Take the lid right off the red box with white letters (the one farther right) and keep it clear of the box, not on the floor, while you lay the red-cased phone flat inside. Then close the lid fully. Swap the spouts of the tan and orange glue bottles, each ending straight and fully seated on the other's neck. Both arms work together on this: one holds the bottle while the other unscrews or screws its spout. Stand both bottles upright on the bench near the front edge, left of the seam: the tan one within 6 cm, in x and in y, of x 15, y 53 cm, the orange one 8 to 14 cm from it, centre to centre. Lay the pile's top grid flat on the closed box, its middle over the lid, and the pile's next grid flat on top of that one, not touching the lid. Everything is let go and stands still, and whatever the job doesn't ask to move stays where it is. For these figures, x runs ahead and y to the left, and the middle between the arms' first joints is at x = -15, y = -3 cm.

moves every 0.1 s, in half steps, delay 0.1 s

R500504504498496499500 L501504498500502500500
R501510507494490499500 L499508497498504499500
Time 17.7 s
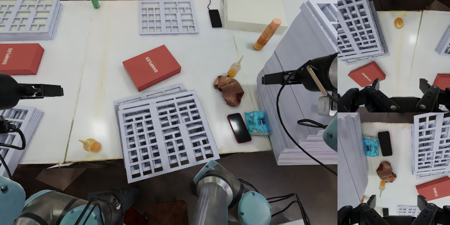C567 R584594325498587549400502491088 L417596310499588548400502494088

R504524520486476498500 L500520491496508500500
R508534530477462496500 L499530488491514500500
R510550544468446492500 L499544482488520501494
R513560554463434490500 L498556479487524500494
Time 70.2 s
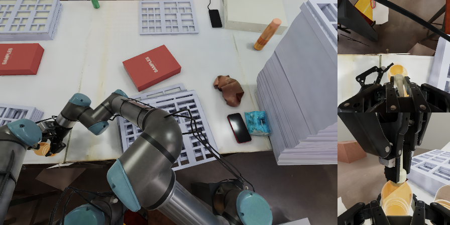C567 R360685281437547438430500572060 L362668283500600500400500495026

R503504499 L500512500500590500490
R503504499 L498508499500612500490
R503504499 L498506499500624500490
R503504499 L500504500500632500490
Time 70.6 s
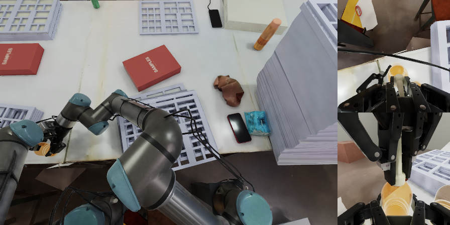C567 R360685281437547438430500572060 L362669283500600500406500533026

R502504501 L498504499500634500490
R503504499 L498504499499636502490
R503504499 L499504497499638502490
L499504497499638502490
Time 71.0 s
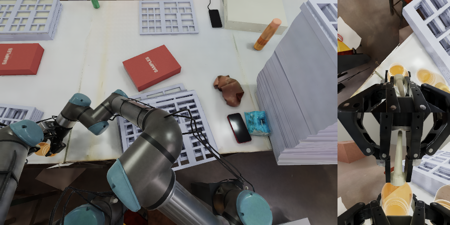C567 R360685281437547438430500572060 L362669283500600500432500574027

L499502497499638502490
L498502499500638500490
L498502499500638500490
L498502499500638500490
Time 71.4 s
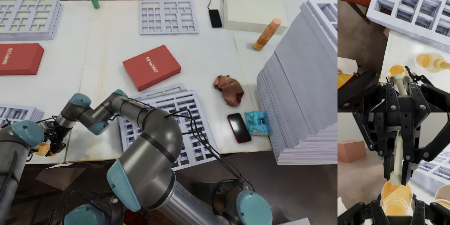C567 R360685281437547438430500572060 L362670283500600500491500600027

L500502500500638500490
L500502500500638500490
L500502500500638500490
L500502500500638500490
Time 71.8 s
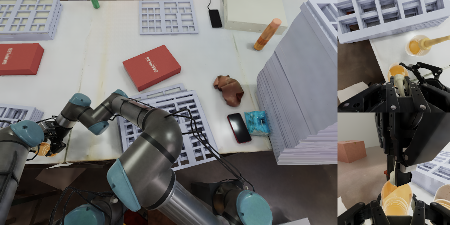C567 R360685281437547438430500572060 L362669283500600500547500588027

L500500500500638500490
L500500500500638500490
L501500498500638500490
L501500498500638500490
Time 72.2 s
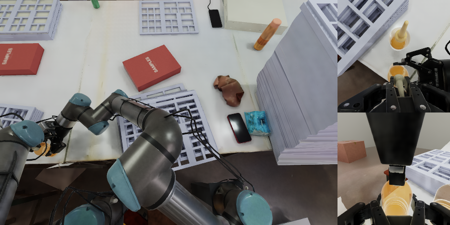C567 R360685281437547438430500572060 L362669283500600500588500548027

L499500497500638500490
L499502497500618500490
L501502498500598500490
L501502498500566500490
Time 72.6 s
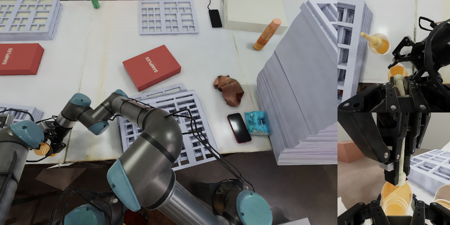C567 R360685281437547438430500572060 L362669283500600500600500496027

L501500498500540500490
L501498498500522500490
L501498498500510500490
hold
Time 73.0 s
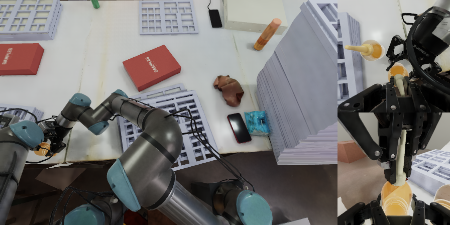C567 R360685281437547438430500572060 L362669283500600500598500479026

hold
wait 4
L500498500500496500490
L500494500500492500490
L500488500500478500490
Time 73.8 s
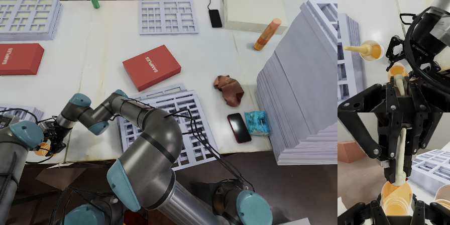C567 R360685281437547438430500572060 L362669283500600500598500479026

L500480500500464500490
L499478502500442500490
L497478501500422500490
L497482501500402500490
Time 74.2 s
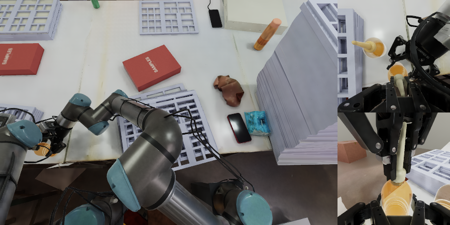C567 R360685281437547438430500572060 L362667283500600500600500496026

L499486502500388500490
L499488502500378500490
L500490500500372500490
L499490502500368500490
